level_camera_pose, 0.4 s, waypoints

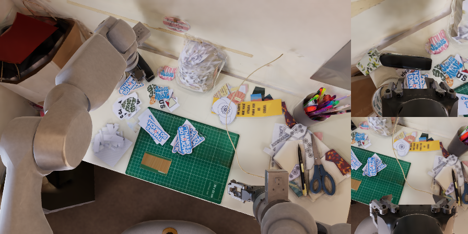R 193 931 49, 0 94 35, 100 0 -1, 94. L -131 1073 381, 4 100 6, 71 2 -70, 47. Camera 1103, 0 97 23, 100 0 0
R548733262500594535600500499094 L467768345504600506571502430047

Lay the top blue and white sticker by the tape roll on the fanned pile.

R548733262501594534600500499094 L467769347505600505570500429044
